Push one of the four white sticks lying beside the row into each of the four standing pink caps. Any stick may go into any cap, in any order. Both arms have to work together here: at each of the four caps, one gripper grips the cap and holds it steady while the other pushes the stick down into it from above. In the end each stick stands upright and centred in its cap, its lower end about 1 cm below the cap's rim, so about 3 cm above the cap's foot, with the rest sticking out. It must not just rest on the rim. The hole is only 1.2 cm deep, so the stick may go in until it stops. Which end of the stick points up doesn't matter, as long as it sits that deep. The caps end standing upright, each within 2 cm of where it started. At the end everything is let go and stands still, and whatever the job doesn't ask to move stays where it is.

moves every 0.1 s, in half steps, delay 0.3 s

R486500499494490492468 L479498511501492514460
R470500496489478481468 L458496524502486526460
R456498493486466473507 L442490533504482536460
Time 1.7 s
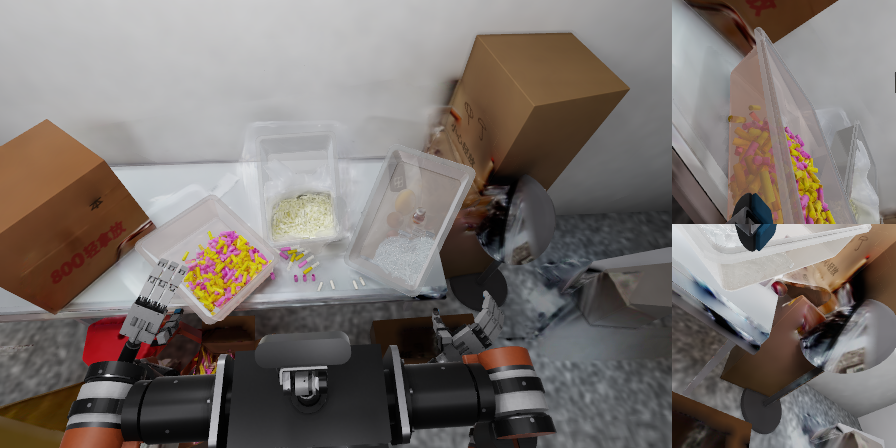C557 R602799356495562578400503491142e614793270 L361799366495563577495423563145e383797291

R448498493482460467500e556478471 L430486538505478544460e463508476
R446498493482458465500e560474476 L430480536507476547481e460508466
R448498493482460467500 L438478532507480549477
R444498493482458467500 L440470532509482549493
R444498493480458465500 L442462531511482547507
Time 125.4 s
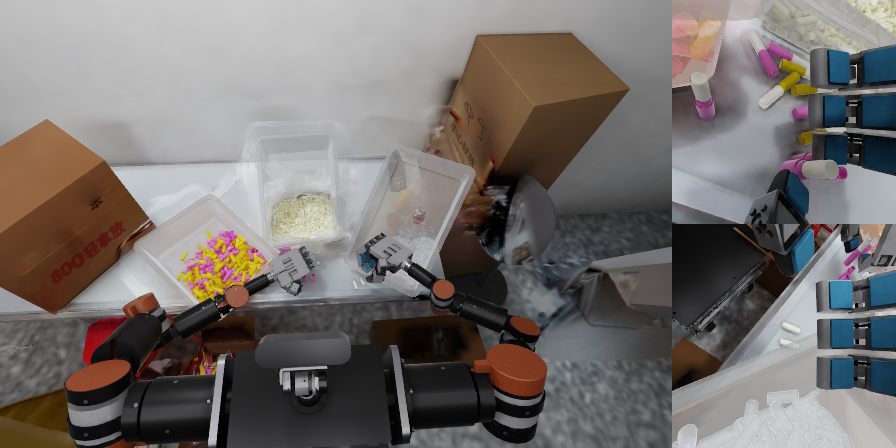C557 R530797390483595473519476405016e639766328 L466824400482594528547483587011e370770326

L498518500
L498512500
L500506500
hold
hold
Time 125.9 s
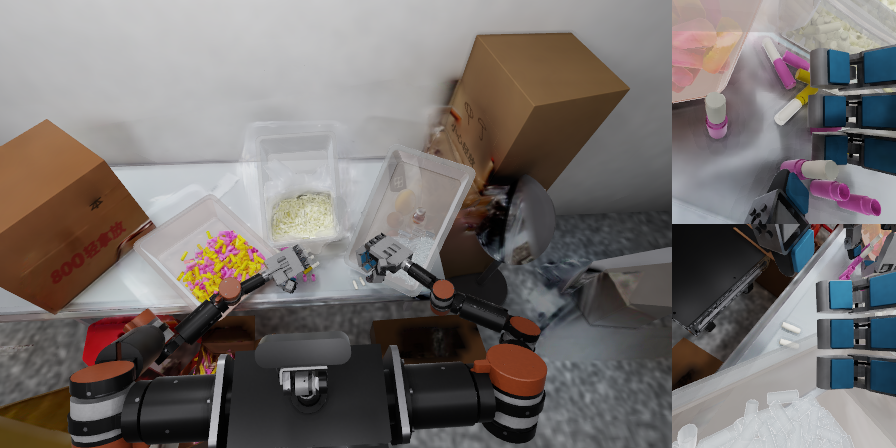C557 R530797390483595473519476405016e639766328 L462829403481594529544482588011e373777320

hold
L500502500494500502500
L498504498490500501500
L498502502
L498504502
L500504500
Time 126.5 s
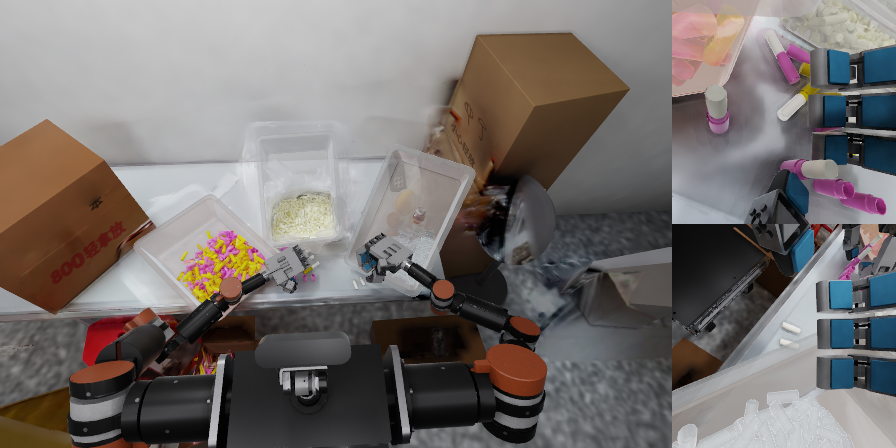C557 R530797390483595473519476405016e639766328 L462830403482595525544485589011e373776320

hold
hold
hold
hold
hold
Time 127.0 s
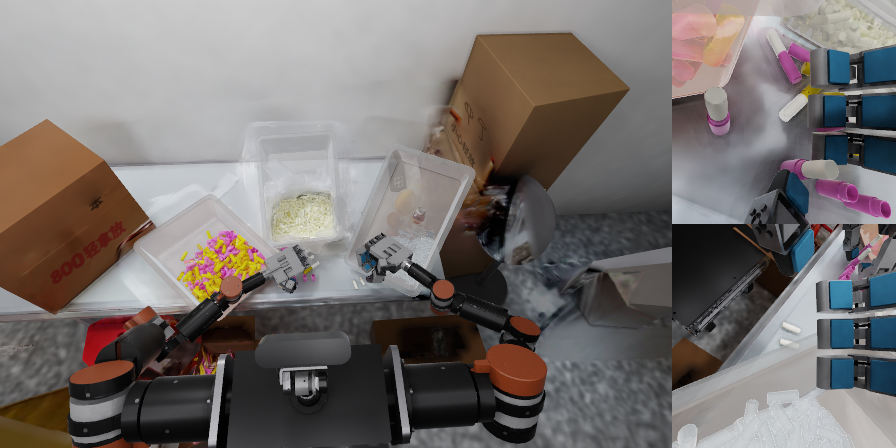C557 R530797390483595473519476405016e639766329 L461830403481595524544486589011e373776321

R500502500506490492540 L500500498500500500517
R500502502513482487540 L498500498500500500517
R502500506519474481540 L496502496500500502509
R504502504524468475540 L496500494
R504500506526466474540 L500486494
R504500506526466474540 L502476496
R504500506526466476539 L502470500
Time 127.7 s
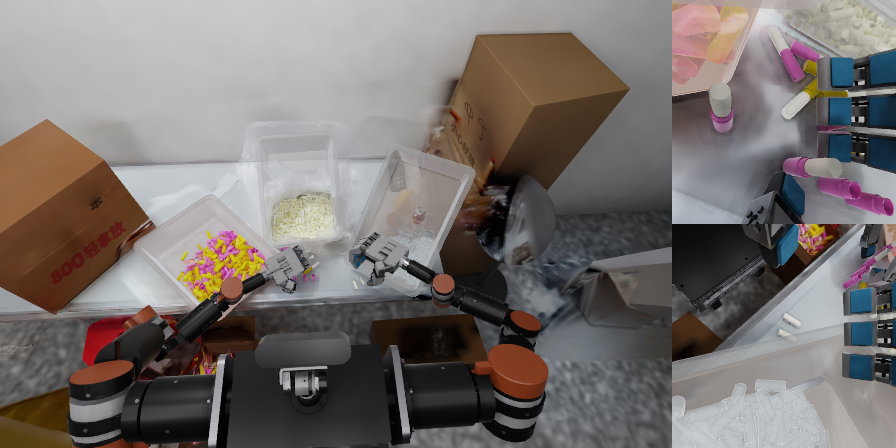C557 R530798390498598482532484407073e639763332 L461831402481595524544487589024e372774322

R504502506524466475524 L502470500
R502502504524466473508 L500474500498512506500e490450535
R502500504526466474500 L500478500491520509500e503474518
R502500506524468471500 L500472504487524513500
R502500504522470467500 L502466502485532517500
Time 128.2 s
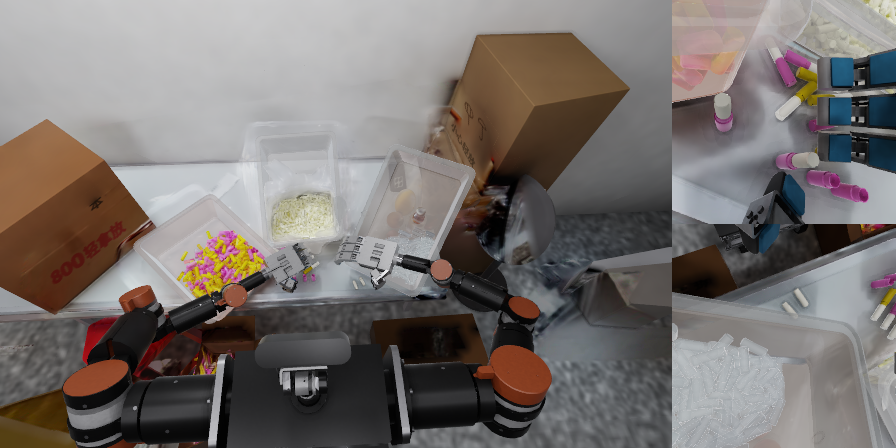C557 R531799391524597510558494419135e636754340 L462824401480595523546488588025e367763331

R502500504520472463500 L497456490489532517500
R502500506520474463500e445504523 L492450471493530518500
R498496508522474465500 L477454447511520519500
R496498504520474465500 L468456428527508514500
R496498504520474463500 L464472428527506512500e419516475
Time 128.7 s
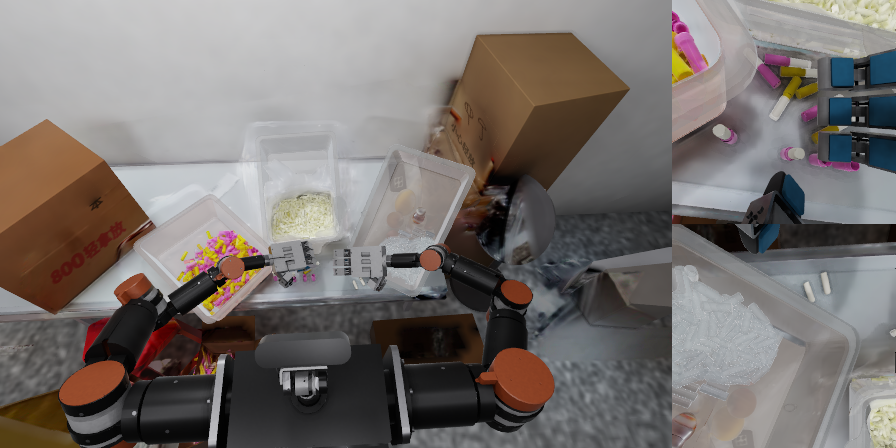C557 R532800392545581538577487437136e628746349 L461816398472594518568506573025e369753337

R496498502520472463500 L473468424525508510500e435582448
R496498500520472465500 L478472439522502505500e451584449
R496500500518474465500 L481476457518500503500e466558460
R498500502520474463500 L491492479506500502500
R498500502520474463500 L498500494
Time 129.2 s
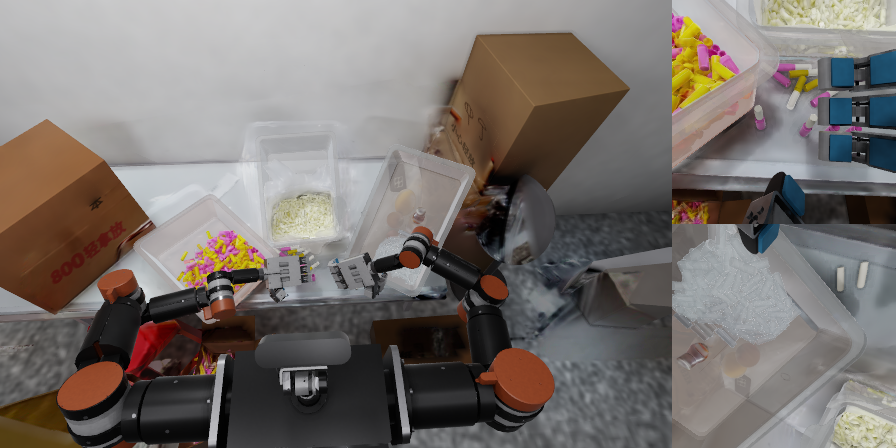C557 R533800393556552565583469454136e612747353 L456808383464586535573503569026e356749336

R498500500516478469500
R496502500513482477500
R498514500509488485500
R498524498502494492500e483534485
R500516500e489532485
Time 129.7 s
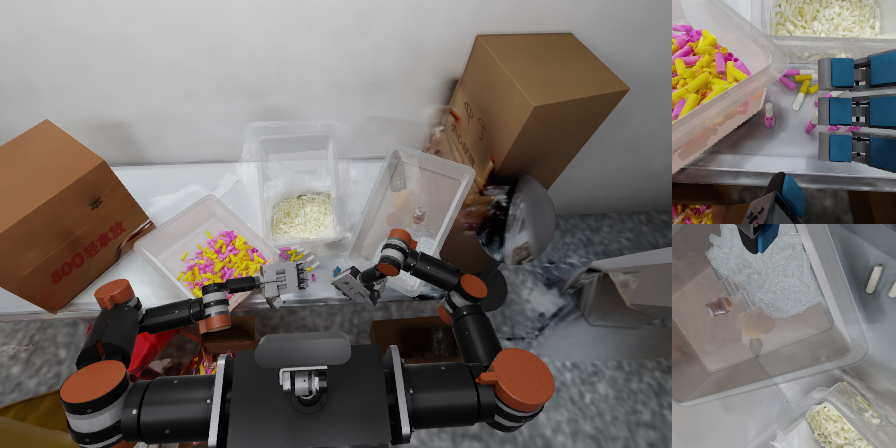C557 R533800394551522583579449465136e598748353 L454806380462584539572500569026e352755332

R496506496
hold
hold
R506500508
R511502519
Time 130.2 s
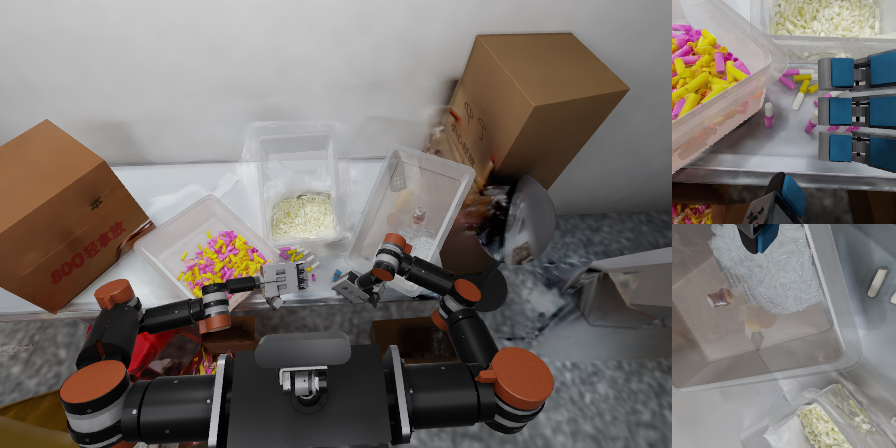C557 R533803394548517586578446467136e595752352 L454806379462584539572500569026e352755332

R516502529
R520502535e502518492
R515506523e497526488
R502512506
R500508502
R500506500
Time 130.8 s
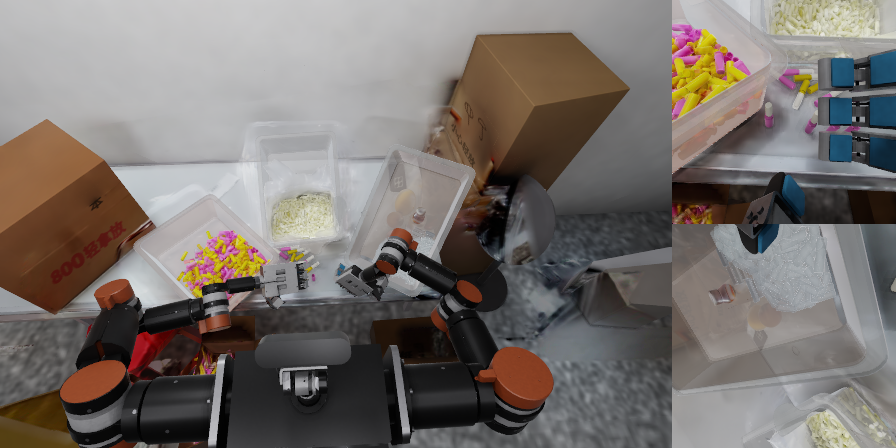C557 R537804401548517586577446467136e596753351 L454806379462584539572500569026e352755332

hold
Re496510494
Re496510494
hold
hold
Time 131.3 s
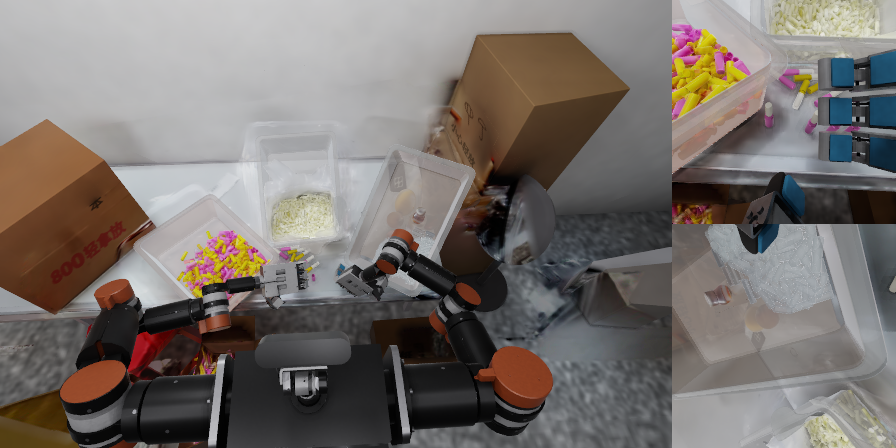C557 R537805401548517586577446467136e596755350 L454806379462584539572500569026e352755332

hold
hold
hold
hold
R500504500
